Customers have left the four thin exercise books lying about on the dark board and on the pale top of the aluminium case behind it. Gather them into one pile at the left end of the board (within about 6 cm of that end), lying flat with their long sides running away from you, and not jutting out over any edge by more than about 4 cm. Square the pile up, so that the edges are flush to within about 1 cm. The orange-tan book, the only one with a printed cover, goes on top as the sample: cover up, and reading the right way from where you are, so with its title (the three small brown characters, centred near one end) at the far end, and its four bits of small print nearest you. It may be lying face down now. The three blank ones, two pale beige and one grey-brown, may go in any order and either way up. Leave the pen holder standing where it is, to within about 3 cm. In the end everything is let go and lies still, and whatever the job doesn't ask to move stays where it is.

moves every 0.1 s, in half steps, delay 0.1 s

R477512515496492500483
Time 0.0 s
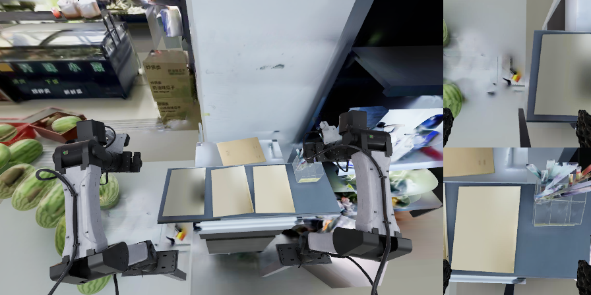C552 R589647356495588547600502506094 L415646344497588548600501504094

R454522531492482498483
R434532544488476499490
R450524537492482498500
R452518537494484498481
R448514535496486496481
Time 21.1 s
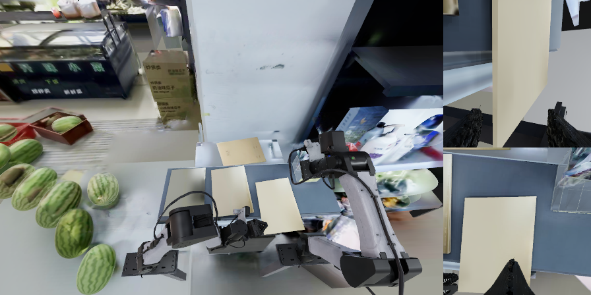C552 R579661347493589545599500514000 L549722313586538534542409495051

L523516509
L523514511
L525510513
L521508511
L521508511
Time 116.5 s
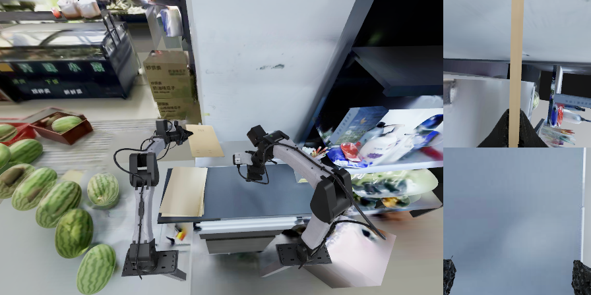C552 R528687360469595505500495600088 L457703438578536552536407511006

R523494509504498494500 L474444419490524495500
R523494509504498494500 L476466433490520495500
R523494509504498494500 L480472427492520494500
R523494509504498494500 L485474415494522494500
R523494509504498494500 L485470401494526494500
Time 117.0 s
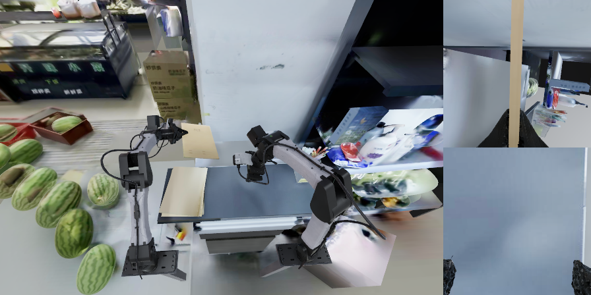C552 R528687360469595505500495600088 L452694430581538546537408511006

R519494509 L488466423498522494500
R510492507 L486468419502522496500
R504492506 L487478409502522496500
R500492506 L486486393500524496500
R498490506 L490486416500520494500
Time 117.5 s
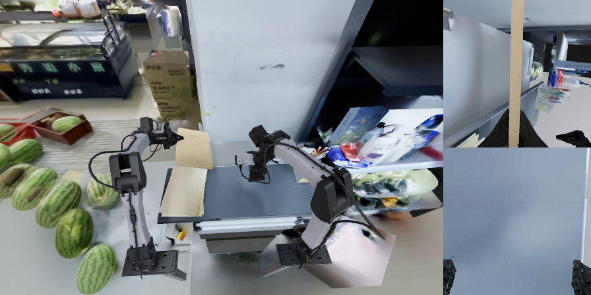C552 R531687360472596505499495600088 L448690414584541536541409509006

R498490506 L490484416502520496500
R498490506 L493486408504520496500
R498490506 L492488392502522496500
R498490506 L495484412502518494500
R498490506 L493482414504516494500
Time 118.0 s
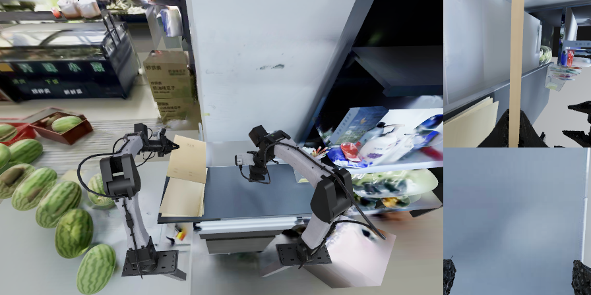C552 R531687360473596505499495600088 L445690399585544530546411502006

R498490506 L495484408504518494500
R498490506 L494484396504518496500
R498492506 L496482418502514494500
R498494506 L496482422502512494500
R500496504 L498484430500512494500
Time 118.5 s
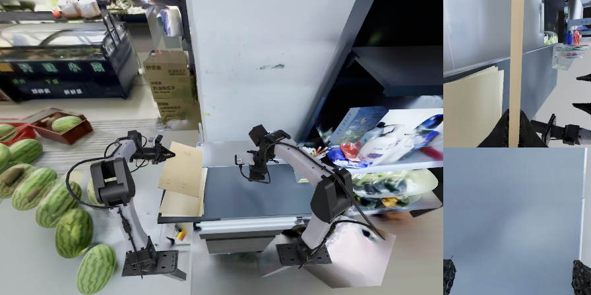C552 R531687361472596505499494600088 L442688385585546526549413493006

R500496504 L500488428498510494500
L499488436496508494500
L501490442494506494500
L499490452494506494500
L502492456492504494500
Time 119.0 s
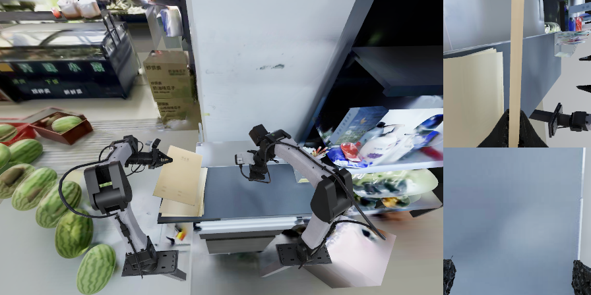C552 R531686361472596506499494600088 L441686376585547524551415486006

L502494464490504493500
L504500470489502491500
L505506476487502491500
L505512476487500491500
L505512480487500491500
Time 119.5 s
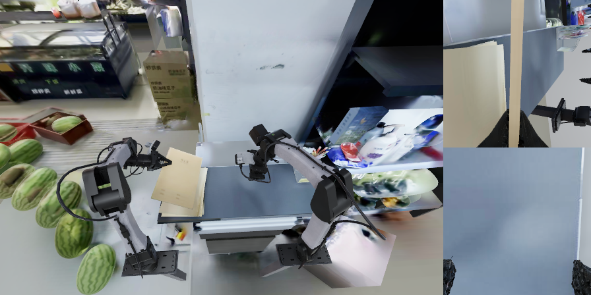C552 R531686361472596506499494600088 L441687373585548522552416484006

L503510482489500491500
L501502488491500490500
L501500488493500490500
L501500488491500490500
L501500488491498490500
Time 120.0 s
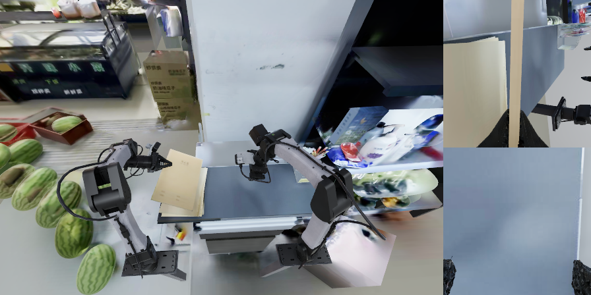C552 R531686361472596506499494600088 L441688372585548521551416484006

L503500488491498490500
L503500488489498491500
L501498490491498490500
L502496492491498490500
L502496492491498490500
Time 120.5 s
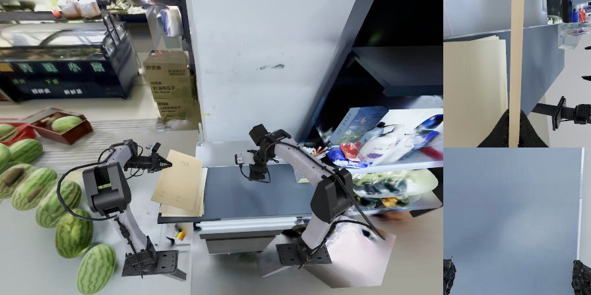C552 R531686361472596506499494600088 L441689372585548521551416485006

L502496492491498490500
L502496492491498490500
L502496492491498490500
L504496492491498490500
L506496492491500490500
L508496492494500492500
L506496494494500492500
L506496496496500492500
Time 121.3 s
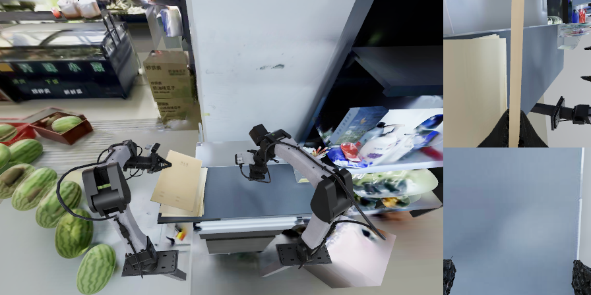C552 R531686361472596506499494600088 L440689372585548521551415486006

L506496496496500492500
L506496496496500492500
L506496496496500492500
L506496496496500492500
L506498496496500492500
L504500498496500494500
hold
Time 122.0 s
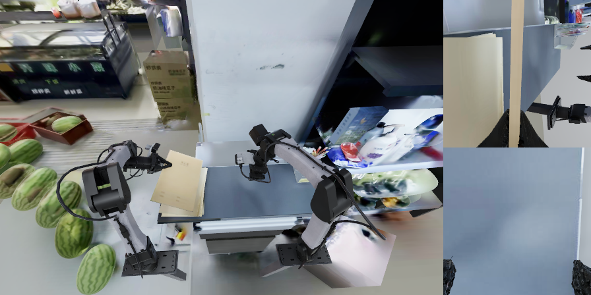C552 R531686361472596506499494600088 L441688371586546521549414487006

hold
L500504502
L500504502
L504510498500500500509
L510514495502498500500
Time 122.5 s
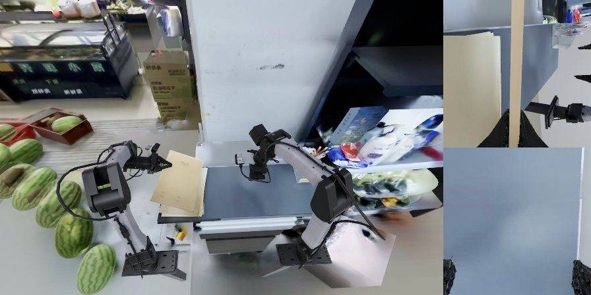C552 R531686361472596506499494600088 L441688371587546520548413488006

L514520491
L518518493504496500500
L516508501510494501500
L514502505512494501500
L515504509512496503500
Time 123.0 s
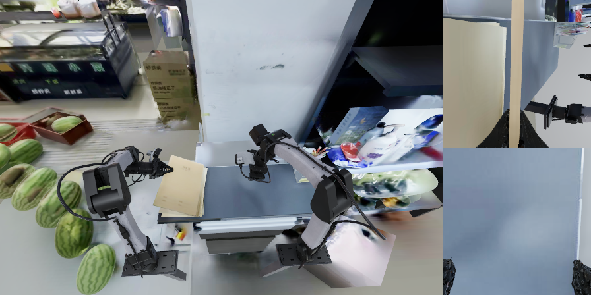C552 R531686361472596506499494600088 L443693367587545521547412492006

L513508511512498503500
L513514509510498503500
L509516510510498501500
L505518512510500501500
L503522514510500503500
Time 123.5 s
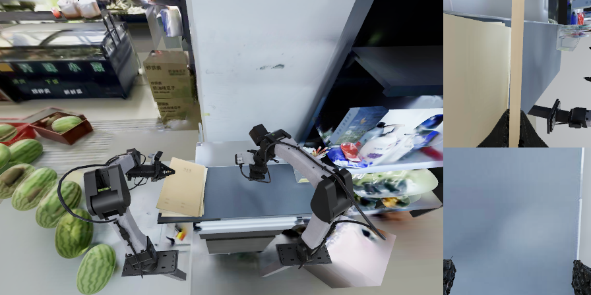C552 R531686361472596506499494600088 L444697367586545523547412492006

L497534514508500502500
L491550515506500502500
L491546513
L491552511504502502514
L489548511
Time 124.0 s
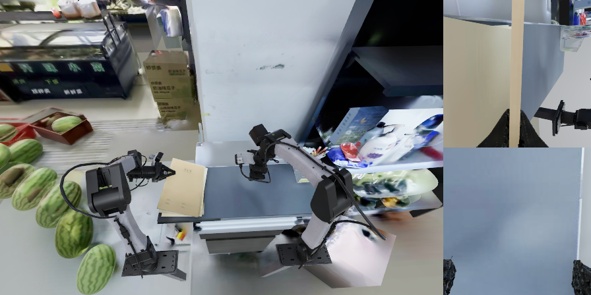C552 R531686361472596506499494600088 L443700368587544524547412490009

L489550511506500502496
L491548511506500504495
L493544510506502504500
L492542508506502504500
L492544508504502504500
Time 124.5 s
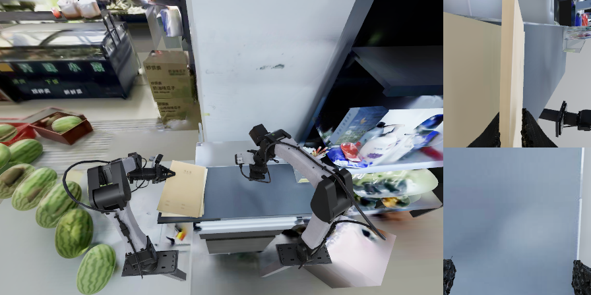C552 R531686361472596506499494600088 L442705368587544524547412491014

L493536510506502504500
L493534510506502504500
L493534510506500506500
L493532510506500506500
L495528510506500506500
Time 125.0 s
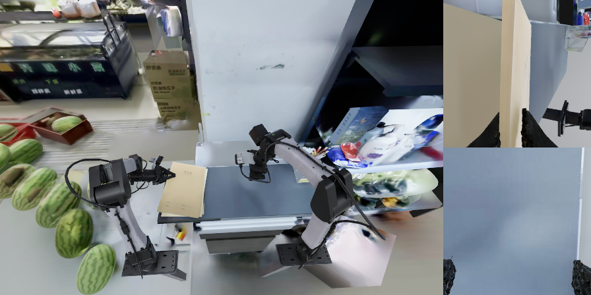C552 R531686361472596506499494600088 L441708368587543523546412491014

L494528508504500504500
L496528506
L496528506
L496526506
L496526506
L496526506
L496526506
L496526504
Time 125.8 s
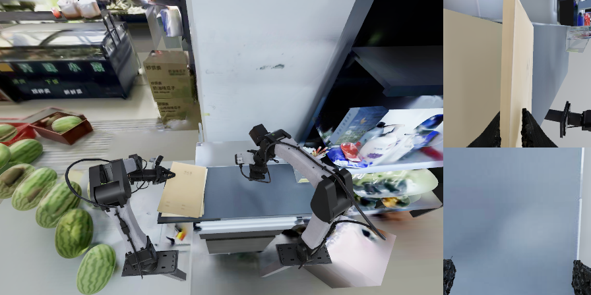C552 R531686361472596506499494600088 L441709369587543524547412489014

L496522504
L498514502
L498510500
L498510500
L500510498
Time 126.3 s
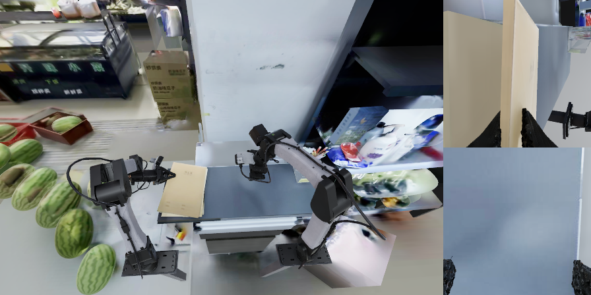C552 R531686361472596506499494600088 L441710370587543525547412489014

L500510500
L500510500
L500508498
L500508498
L500508498
L500508498
L500508498
L500508498
L500506498
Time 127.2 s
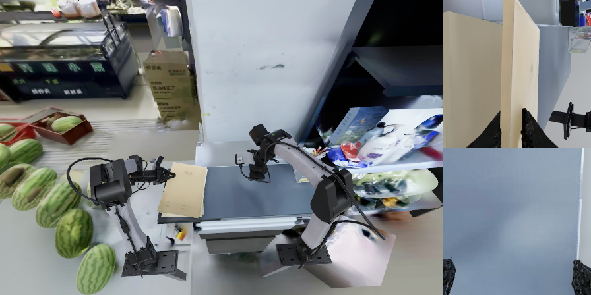C552 R531686361472596506499494600088 L441711370587543525547413488014

L500506500
L498506500
L498506504
L498506508
L498504508
L498500508
L498496508
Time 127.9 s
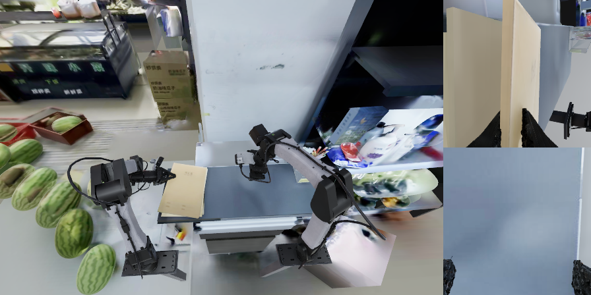C552 R531686361472596506499494600088 L441712370587543524547412489014

L498494508
L500492508500500504508
L500492508500500504508
L488490509500500504506
L477490511
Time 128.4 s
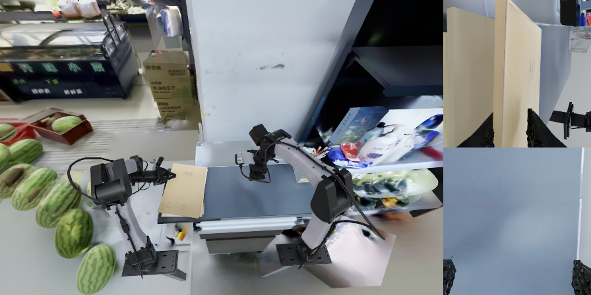C552 R531686361472596506499494600088 L441712370587543524547412489022

L463488512
L454490510
L456492502498502502505
L460494498496504502505
L462486496494506500500
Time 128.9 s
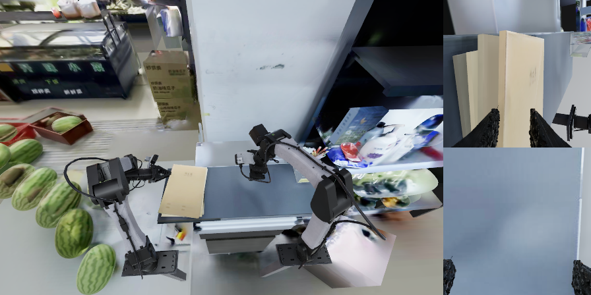C552 R531686361472596506499494600088 L433710373586543527548413487026

L462478494494506500500
L463454490494506502500
L467434484494506504500
L479438483492508504500
L491452472501516512510
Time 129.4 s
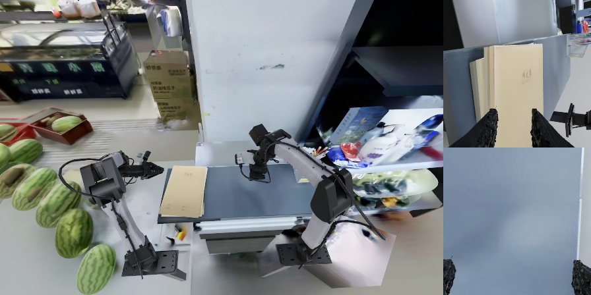C552 R531686361472596506499494600088 L425704375586543528548414485028

L502464460509524522510
L506474454516532529513
L506472454522536535508
L506472454526540539511
L506474454526542541507
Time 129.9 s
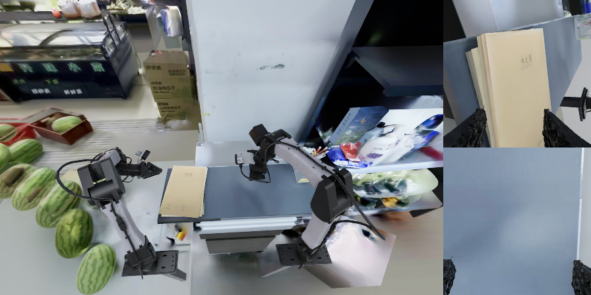C552 R531686361472596506499494600088 L424702371585548522553419474045

L507480452524544541510
L509486449520546539507
R472512505 L507490452518544537510
R444526509500500498500 L506492454516542537507
R437530513 L504490458512534531500
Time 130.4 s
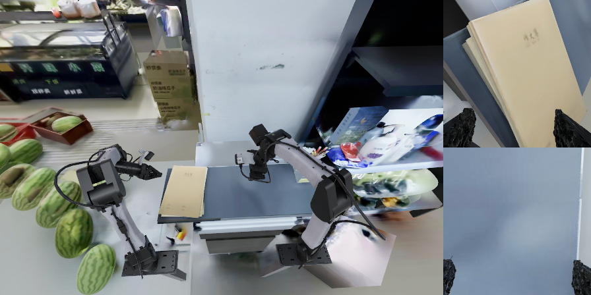C552 R530686361472596506499493600088 L424702366576563513559440446062

R423548516498502494500 L502488464512532529507
R421558522498506494500 L500488468512530529506
R413560527500508494500 L498488470514530529500
R431550524500508496500 L501486474511526525500
R431550524502508498500 L497488478513526525506
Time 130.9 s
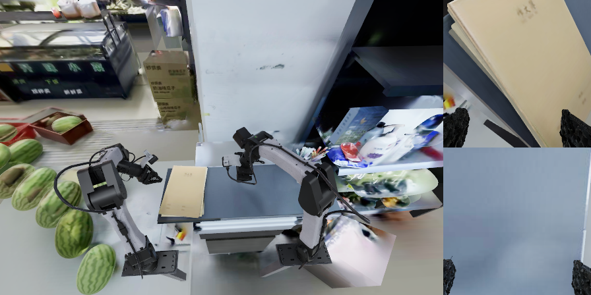C552 R516692361474597503496495600088 L424704361569572507556452433070

R427552522502508498500 L495490480513528527506
R413560523502506498500 L493492480516530529500
R427556516 L495490484513524525500
R429560514502506496500 L493490484515524525507
R429560514504508496500 L491490484515526527507
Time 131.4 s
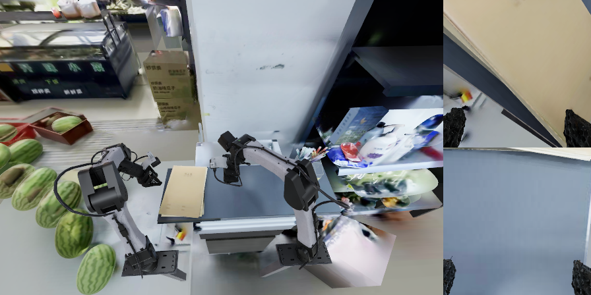C552 R504698363475597504497495600088 L424705359563578503552461424076

R415566515504506496500 L491492484516530529500
R428562508502506498500 L491490486513526525500
R434570506502506496500 L489492487515528527506
R436574507502506496500 L487494483518530531506
R436572509504506498500 L487492485518530531500
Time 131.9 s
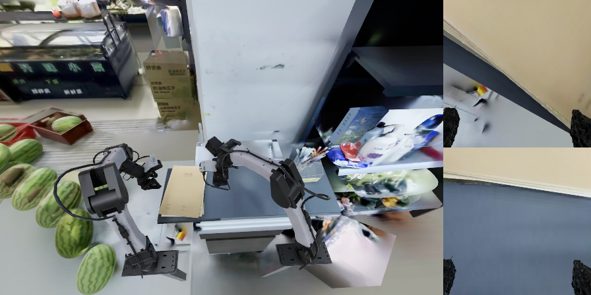C552 R492706363476597504497495600088 L423707357555584501544472414086

R450580505504504498500 L487492487520536533500
R468580504502506498500 L483496489524540537500
R476576509502506498500 L481502485524544539500
R484580505500506496500 L479502483526546541500
R488580501500504494500 L475502487528548541500
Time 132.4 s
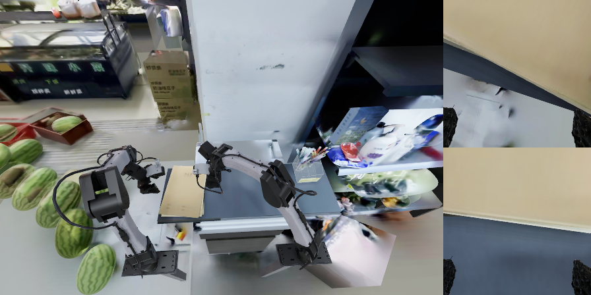C552 R484713364475597506498493600088 L422710354543590500528487405088

R490574497500504494500 L475502489528548541500
R494566494500502494500 L478508493526544539500
R496560492498502494500 L480512495524540535500
R500558492498502494500 L484518501518528529500
R500556492498502494500 L486518507513518523500
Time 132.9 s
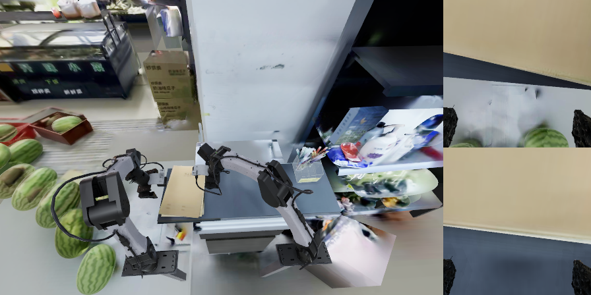C552 R483716365475596507499492600088 L421715351529596503504502400088

R502556492498502492500 L489514511511510517500
R500552492498502492500 L489508511509506516500
R500552494498502492500 L490508507507504514500
R500552494498502494500 L492510504505504512500
R500552492498502494500 L494512502503504512500
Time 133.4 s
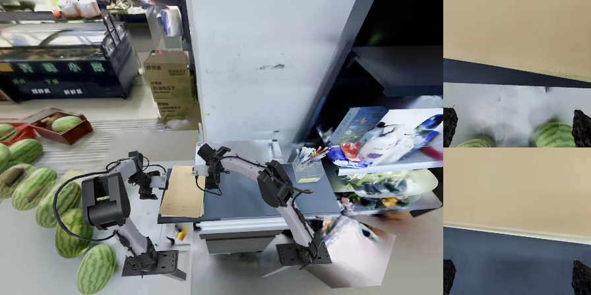C552 R483716365475596507499492600088 L421719352526596506500507400088

R500552492498502494500 L494510500501504512500
R502552492496502492500 L496512500501504512500
R502550492496502492500 L496516498499502510500
R502550492496502492500 L494514496499502510500
R500550492498502492500 L494510496497502510500
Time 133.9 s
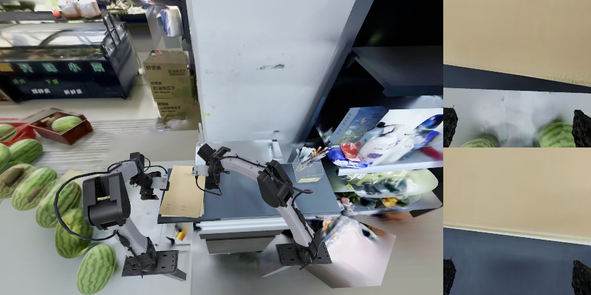C552 R483716365475596507499492600088 L421720352525596508499509400088

R500550492498502492500 L494506496497502510500
R500544494498502494500 L494506496497502510500
R498532496 L494506496497502510500
R500530496 L492506494497502510500
R500530496 L492506494495502510500
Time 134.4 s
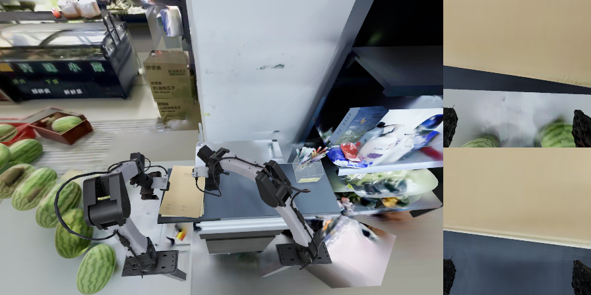C552 R483719364476597506498493600088 L421721352525596509499509400088

R500530496 L492506494495502510500
R500530496 L492506494495502510500
R500530496 L494504494497502510500
R500528496 L494504494497502510500
R502526496 L494502494496500508500
R502526496 L494502496496500506500
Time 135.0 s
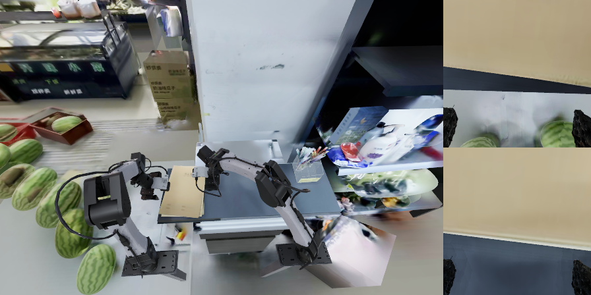C552 R483719364476597506499493600088 L421721352524597508498509400088

R502526496 L494502496496500506500
R502526496 L494502496496500506500
R502526496 L494502496496500506500
R502522496 L494502496496500506500
R500518496 L494502496498500506500
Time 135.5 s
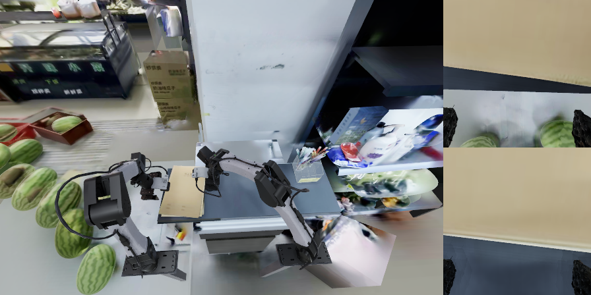C552 R483721364476597506499493600088 L421721352523597508498509400088

R500514496 L496500496
R500514496
R500514496
R502514496
R500514496
R502514496
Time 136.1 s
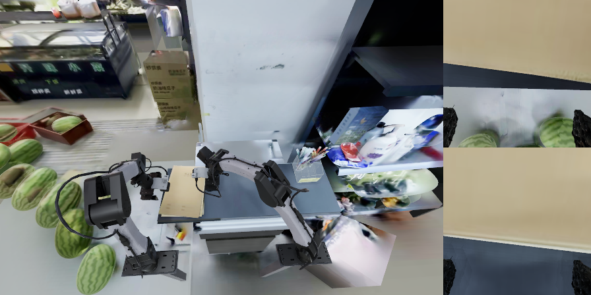C552 R483721364477597506499493600088 L420722352521597507497508400088

R500514496
R500514496
R500514498
R498514496 L507500490
R496516498 L515502483
R492516498 L521502479
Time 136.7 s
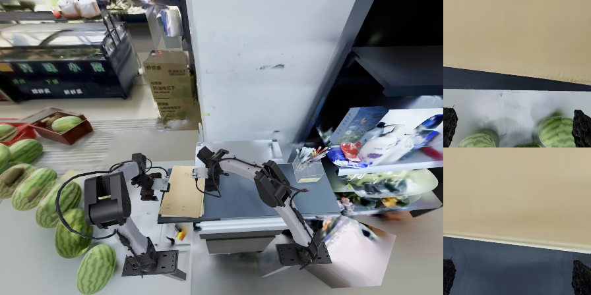C552 R483721364477597506499493600088 L421723350521598505497506400088

R490518499 L519494487
R488512501 L518490493508496502500
R484506505 L516490495508496502500
R486504507 L510490501508496502500
R486504507 L510492501508496500500
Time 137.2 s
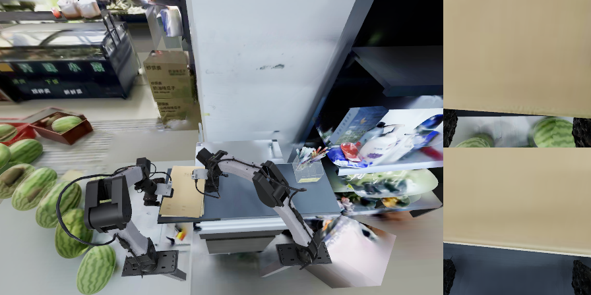C552 R483723364478597506499494600088 L425724345521598503496504400088

R488506507 L510492501506496500500
R488504509 L512494501506496500500
R490504509 L514494499506496500500
R492506506 L516494499506496500500
R494506506 L516496497
